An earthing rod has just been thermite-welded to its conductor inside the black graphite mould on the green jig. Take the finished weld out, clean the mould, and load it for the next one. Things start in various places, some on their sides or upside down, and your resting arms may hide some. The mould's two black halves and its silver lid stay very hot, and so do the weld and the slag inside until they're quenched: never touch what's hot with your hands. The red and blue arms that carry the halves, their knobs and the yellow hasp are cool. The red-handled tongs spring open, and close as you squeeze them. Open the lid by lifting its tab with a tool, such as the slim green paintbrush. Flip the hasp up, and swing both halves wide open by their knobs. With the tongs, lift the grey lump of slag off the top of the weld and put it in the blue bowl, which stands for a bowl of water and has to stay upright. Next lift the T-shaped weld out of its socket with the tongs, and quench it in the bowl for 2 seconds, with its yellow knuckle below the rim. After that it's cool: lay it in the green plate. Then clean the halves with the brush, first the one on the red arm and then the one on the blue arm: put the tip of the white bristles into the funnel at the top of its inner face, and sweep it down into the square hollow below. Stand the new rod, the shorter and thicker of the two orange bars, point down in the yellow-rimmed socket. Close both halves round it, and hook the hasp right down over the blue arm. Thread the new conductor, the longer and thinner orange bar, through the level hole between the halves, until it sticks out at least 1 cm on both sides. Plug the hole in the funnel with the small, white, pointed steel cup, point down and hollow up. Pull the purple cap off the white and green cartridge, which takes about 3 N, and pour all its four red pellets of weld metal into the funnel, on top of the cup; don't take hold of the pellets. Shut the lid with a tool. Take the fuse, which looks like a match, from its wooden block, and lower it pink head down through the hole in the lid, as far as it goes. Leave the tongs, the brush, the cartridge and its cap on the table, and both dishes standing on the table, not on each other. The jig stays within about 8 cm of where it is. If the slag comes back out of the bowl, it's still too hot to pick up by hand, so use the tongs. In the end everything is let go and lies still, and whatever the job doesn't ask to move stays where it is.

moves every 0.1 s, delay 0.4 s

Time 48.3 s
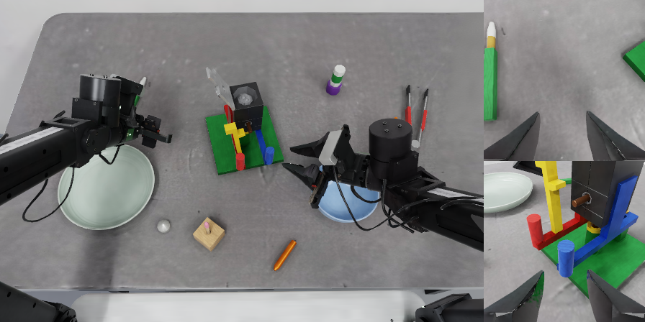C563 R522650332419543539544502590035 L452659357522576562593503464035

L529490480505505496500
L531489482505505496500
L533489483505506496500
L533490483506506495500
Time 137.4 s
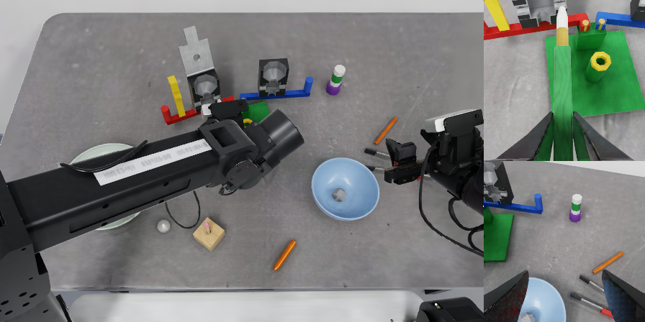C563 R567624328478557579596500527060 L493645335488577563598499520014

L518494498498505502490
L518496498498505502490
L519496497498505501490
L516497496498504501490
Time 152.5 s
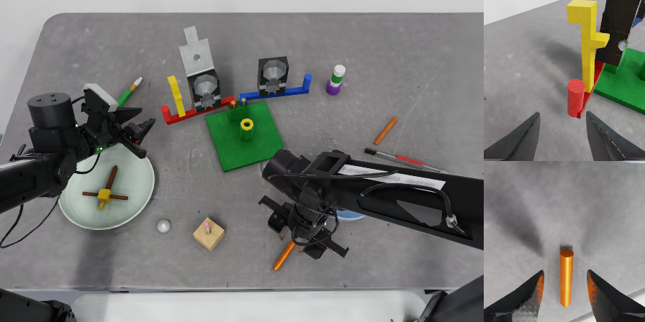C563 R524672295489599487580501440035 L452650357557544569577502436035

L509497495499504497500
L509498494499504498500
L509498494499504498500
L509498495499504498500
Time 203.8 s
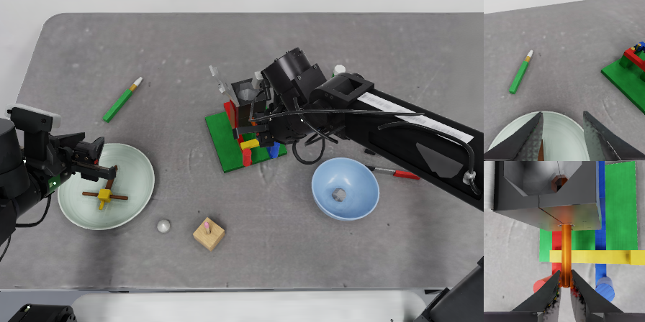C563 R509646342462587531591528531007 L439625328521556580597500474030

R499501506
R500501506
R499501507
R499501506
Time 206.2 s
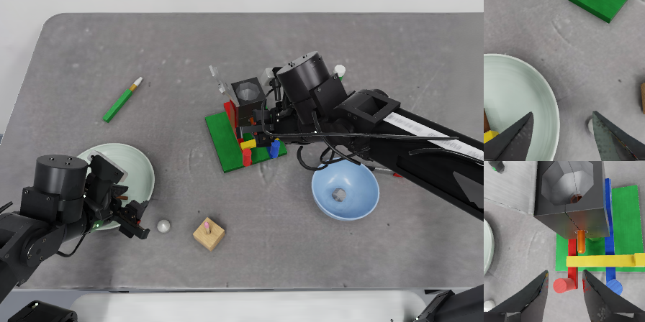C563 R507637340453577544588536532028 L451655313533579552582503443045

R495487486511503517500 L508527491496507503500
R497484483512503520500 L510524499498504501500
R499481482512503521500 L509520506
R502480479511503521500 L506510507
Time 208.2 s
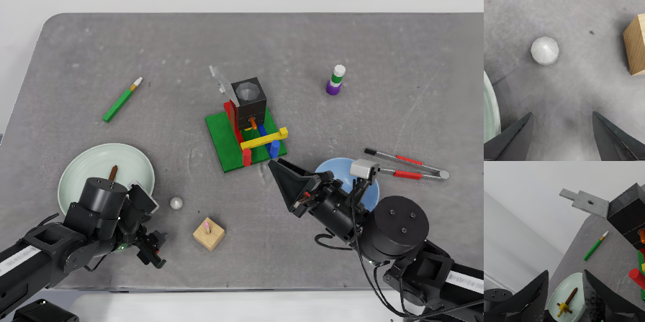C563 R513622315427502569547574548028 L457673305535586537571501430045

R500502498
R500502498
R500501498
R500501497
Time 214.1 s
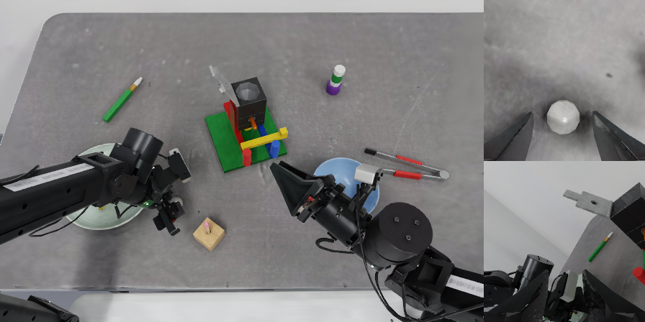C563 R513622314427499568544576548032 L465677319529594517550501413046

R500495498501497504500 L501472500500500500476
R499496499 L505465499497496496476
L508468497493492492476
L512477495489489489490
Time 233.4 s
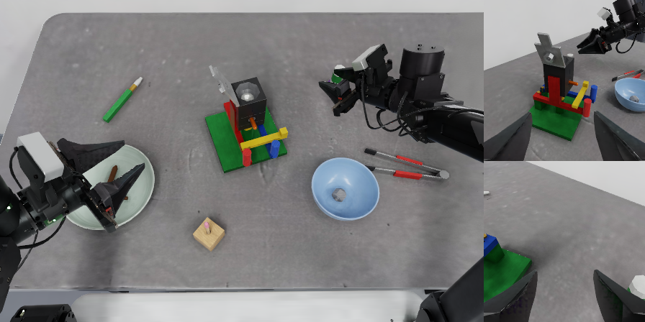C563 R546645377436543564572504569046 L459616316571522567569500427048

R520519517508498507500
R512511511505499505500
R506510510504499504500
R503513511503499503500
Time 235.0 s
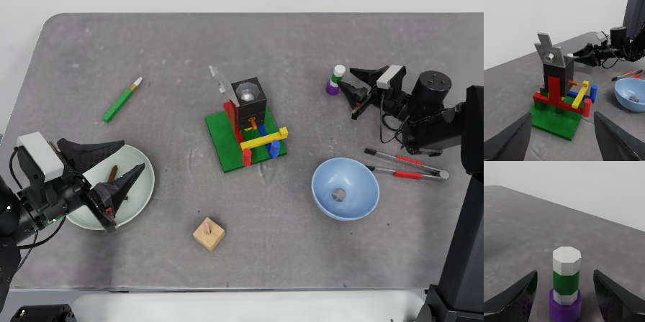C563 R560661393429516569569499572046 L459616316571522567569500427048

R500507500497501501500
R500507500
R500507500
R500507500
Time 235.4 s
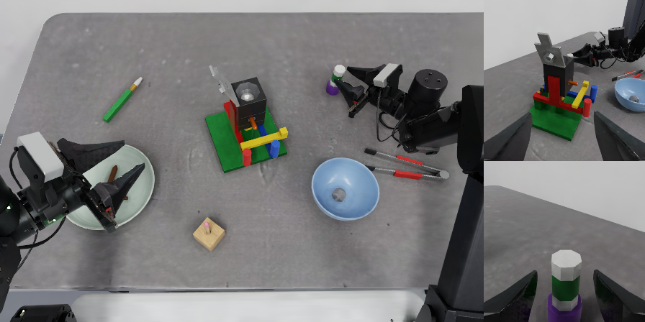C563 R559662394429516569569499572046 L459616316571522567569500427048

R500506500
R500505500
R499503500
R499503500
R499502500
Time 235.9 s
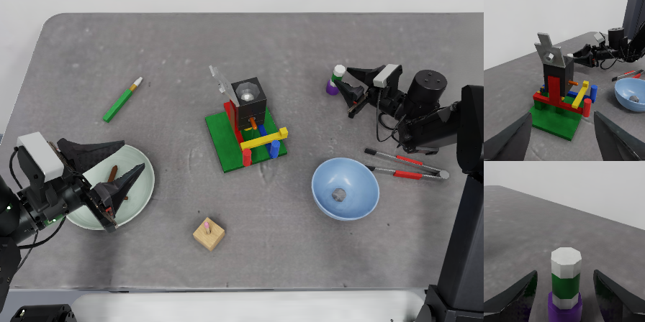C563 R559662394429516569570499572046 L459616316571522567569500427048

R500502500
R500502500
R499502500
R499502500
R500502500
R500502500
R500502500
R498503502 L515500501499500501506
R496503503 L530500502499500501506
R495504504 L532500505499498502500
R495504504 L530497503500496501500
R496504505 L532495498500497499500
R496504504 L531494496501497499500
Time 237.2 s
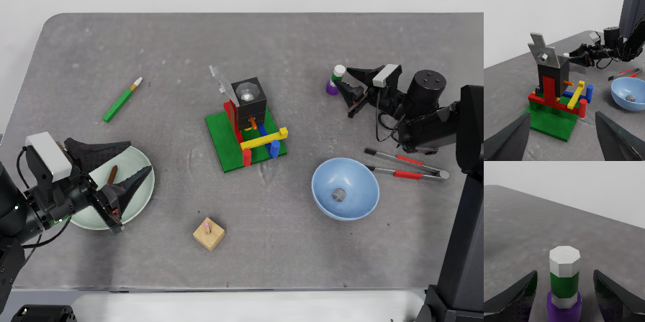C563 R559663394429517569570500572046 L464616315572523565567500425052

R497504502 L529493492501497498500
R499503501 L528492488501496497500
R500502500 L527492487501496496500
R500503500499501500460 L514494495500496497500
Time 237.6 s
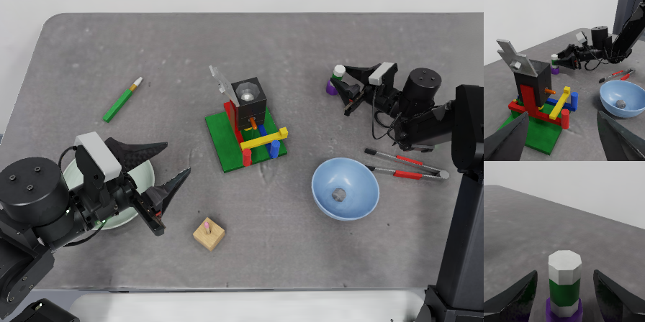C563 R557663396429517569570500572046 L478616314573525564566501425053

R500503500499501500460 L502496502500497498500
R500503500499500500468 L498497503
R500502499499500500477 L499498501
R500502499499500500477
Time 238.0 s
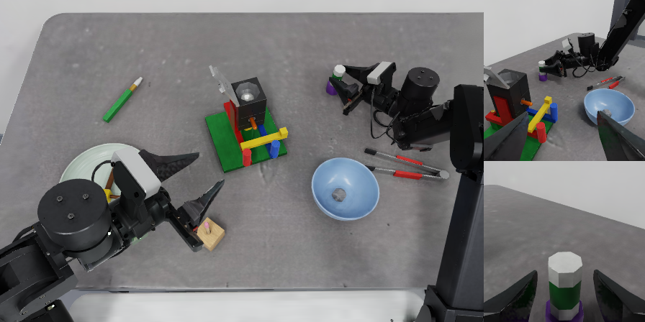C563 R557663397429517569570500572039 L489614309572523565567500425053

R500503500499500500477
R500490499
R500477499
R496467497495501503490
R493467494490501505490
R490480490484500508490
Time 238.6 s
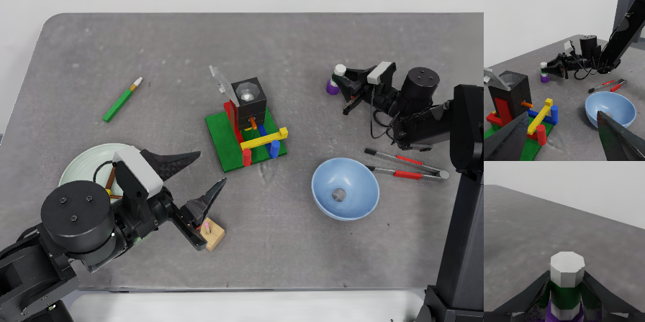C563 R557663397430517569570500571024 L489613309572523566568500427053

R489490487480500509490
R488495485478500510490
R487493483479500510490
R487492481480501510490
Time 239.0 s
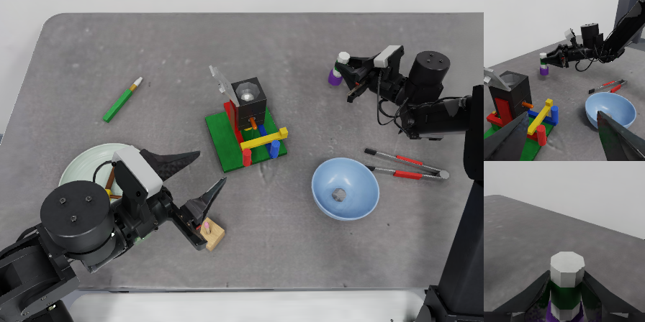C563 R556652395429519568570508570024 L489613309571522566568500427053

R487492479480501510490
R486492479480501510490
R485492478480501510490
R484491477480502510490
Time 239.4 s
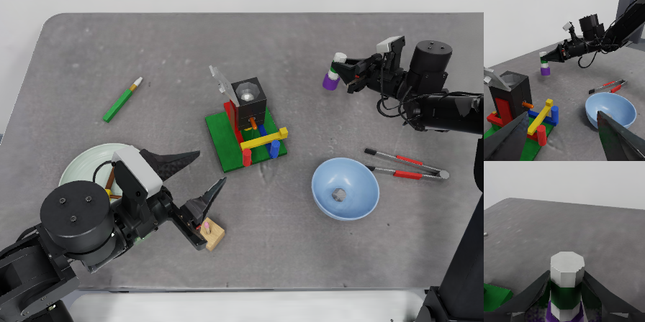C563 R552649390428528563569534564024 L489613309571522566568500427053

R483490477480502510490
R482490478480502510490
R481491477480502510490
R480491477480502510490
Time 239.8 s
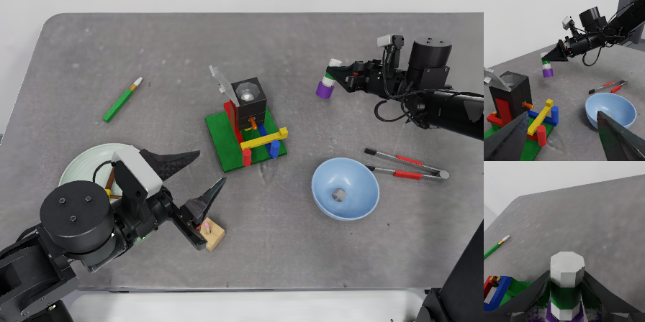C563 R547646383426534557565556551024 L489613309571522566568500427053

R479491477480502510490
R479491476480503510490
R479491475480503509490
R481491474480504509490
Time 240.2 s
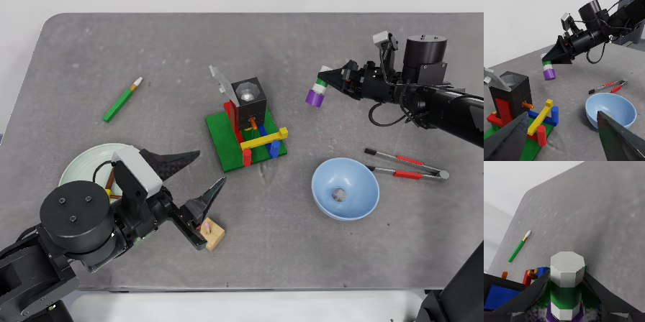C563 R541642375423539550558574532024 L489613309571522566568500427053

R482492474480504508490
R483492474480504507490
R483492473480504507490
R483492473480504507490
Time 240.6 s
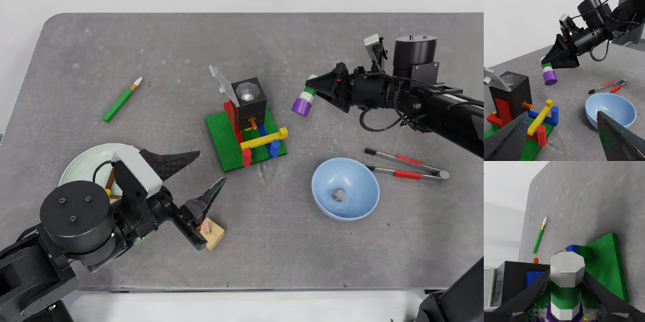C563 R533639365420542543550586510024 L489613309571522566568500427053

R483492474480505508490
R482491475480505508490
R481490475480504508490
R480489475480504508490
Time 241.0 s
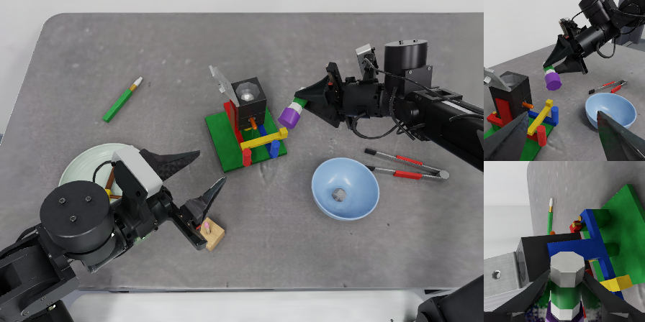C563 R526637355417544535541590485024 L489613309571522566568500427053

R479489475480504509490
R478488475480503509490
R478487476481503510490
R479486476481503510490
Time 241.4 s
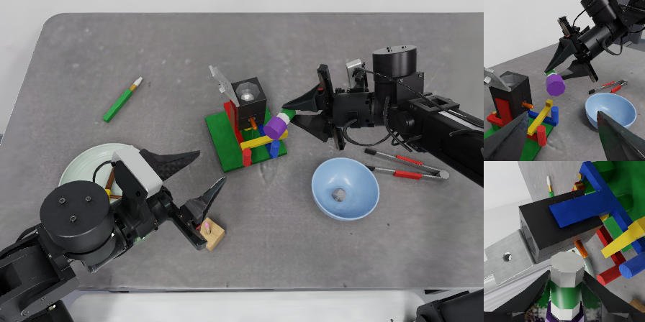C563 R520634347415544529533587463024 L489613309571522566568500427053

R480486475481502509490
R487489484488501506490
R489490485489501505490
R490491485488501505490
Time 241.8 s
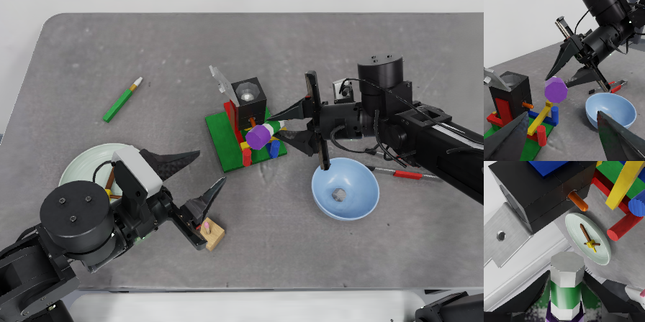C563 R511631336412542521521576438024 L489613309571522566568500427053

R489491484488501505490
R493493490493500504490
R494493491494500503490
R495493491495500503490
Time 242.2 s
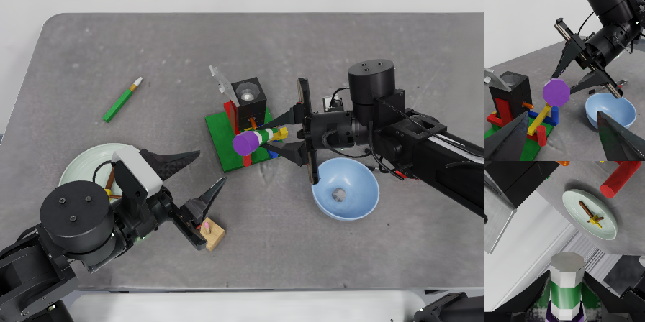C563 R506628329409539516514564425024 L489613309571522566568500427053

R495493490495500503490
R495494491495500503490
R495494491495499502490
R495493492496499502490
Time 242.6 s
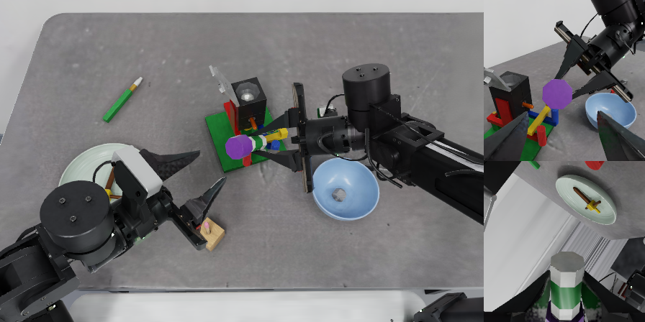C563 R503626325408537513511556418024 L489613309571522566568500427053

R496493491495499502490
R497494494497499502490
R498496496
R499497497
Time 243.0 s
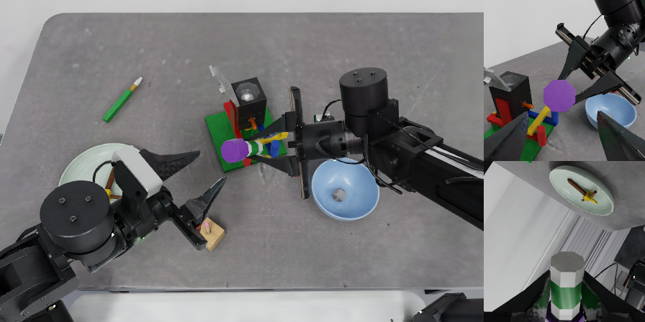C563 R502626322407536511509550414024 L489613309571522566568500427053

R499497497
R499496498
R499496498
R500496498
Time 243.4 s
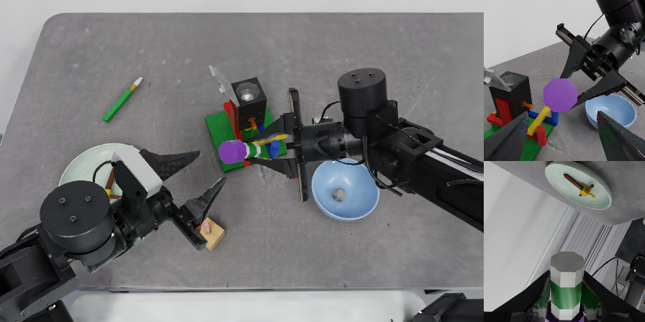C563 R501625321407536510509547412024 L489613309571522566568500427053

R500496498
R499496498
R499496498
R500496498
R500496498
R499496498
R499496498
R499496498 L505502505
R500497498 L511504510499501499500
R500496498 L508503508
R499497499 L508501507
R499498499 L509501507
R500498499 L509503508500502499500
R500498499 L505501504
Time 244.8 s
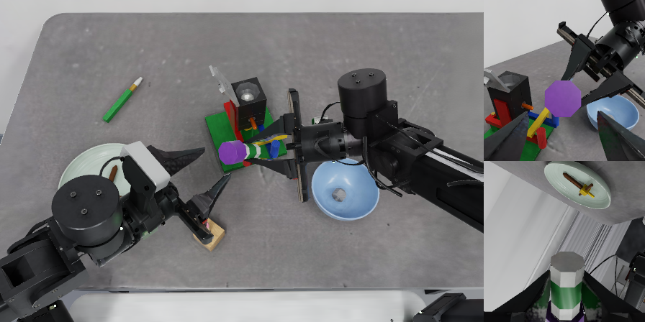C563 R501625321407535509509547412024 L491614312571523566568499427053

R500498499 L505500503
R500498499 L505501504
R500498499 L506503505499501499500
R500498499 L506502505
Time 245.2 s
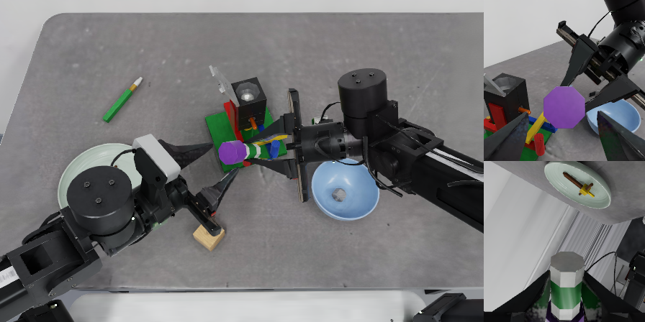C563 R501625321407535509509547412024 L493615314572522566568498426053

L506502505
L504500503
hold
hold
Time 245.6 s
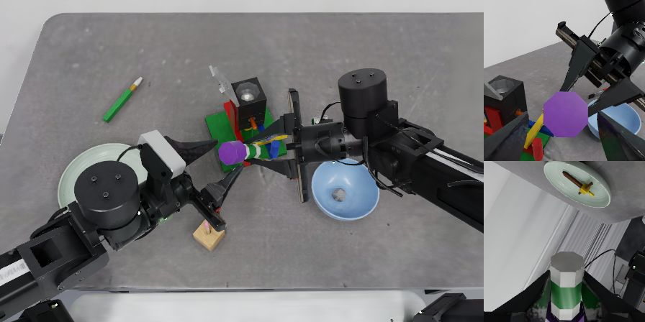C563 R501624321407535509509547412024 L495616316573522565567497426053

hold
hold
L501500499
L501499499
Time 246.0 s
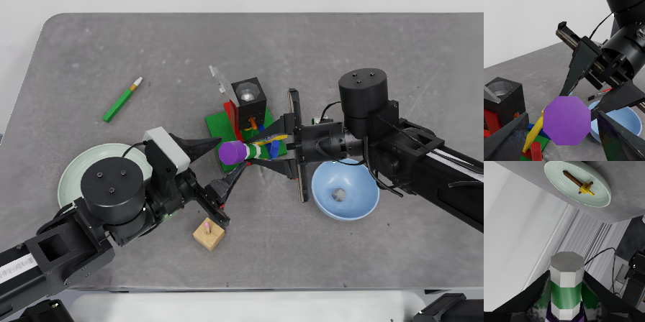C563 R501624320407535509509547412024 L496616317573522565567497426053

L501499499501500500460
L500500499501500500460
L500501500501500500461
L499502500500500501468
L499502500500500501468
L499502500500500501468
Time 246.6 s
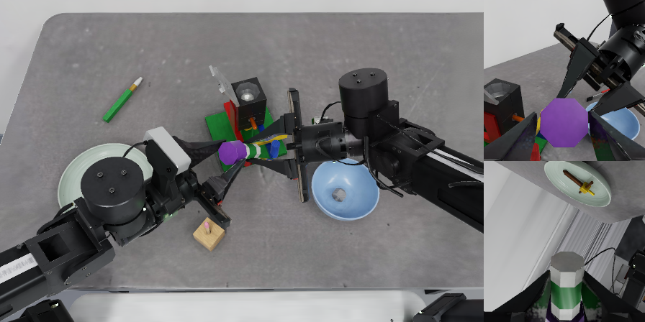C563 R501624320407535509509547412024 L497615317574521564566497425036

L498500499
L496497497
L495496497
R501502503 L494495497
R501502504 L489488494
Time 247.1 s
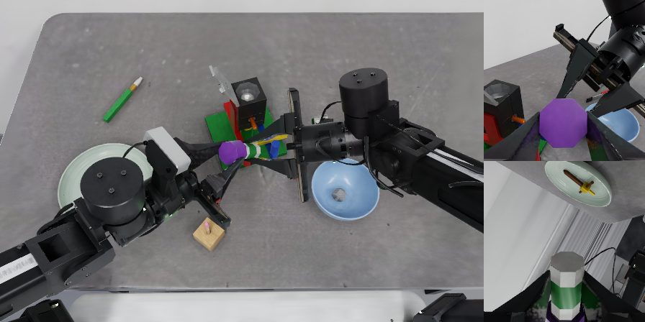C563 R501624320407534509509547412024 L497615317574521564566497425033

R502503505500503499490 L483481491
R502503504 L488486494
L495500498
L498506500
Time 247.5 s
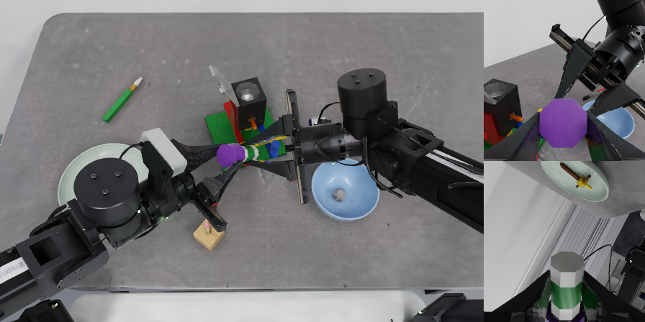C563 R500623319406533506511547412024 L496614315575522563565496424033

L498503501
L499503501
L499502501
L499502500
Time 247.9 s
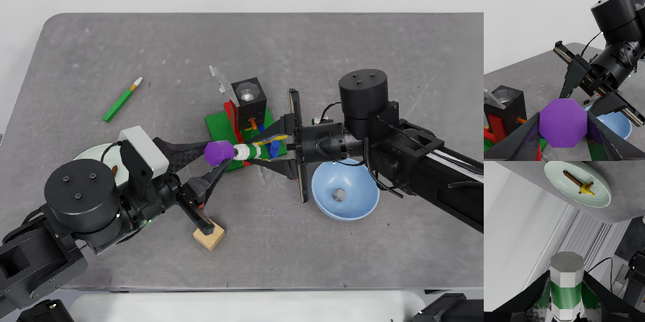C563 R501624320407535509509547412024 L492608313574520564566497425033

L499502500
L499502500
hold
L499502500
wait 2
R503499515502504498490
R506498530503508495490
R509497539504510494490
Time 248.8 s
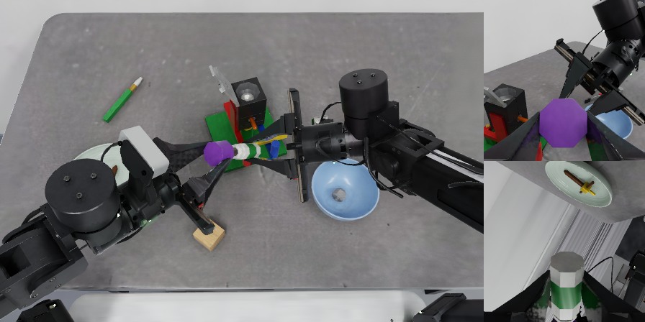C563 R501624321407534509509547412024 L492609313574521564566497425033

R507500524503506495490
R508501523503506495490 L498508512497497503490
R510500529503507494490 L496516524495494507490
R514499537504509493490 L494520530493492508490
